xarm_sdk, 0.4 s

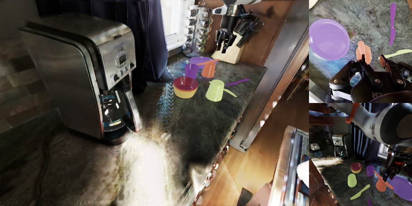R 539 -338 156, 0 1 -100, -84 54 0, 45. Camera 258 541 428, 52 -60 -61, -75 -67 1
arm.set_servo_cartesian([538.8, -338.0, 156.5, 179.8, 0.4, -122.8])
arm.set_gripper_position(430)

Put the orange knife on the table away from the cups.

arm.set_servo_cartesian([553.9, -361.5, 143.9, 179.7, -0.2, -111.5])
arm.set_gripper_position(423)
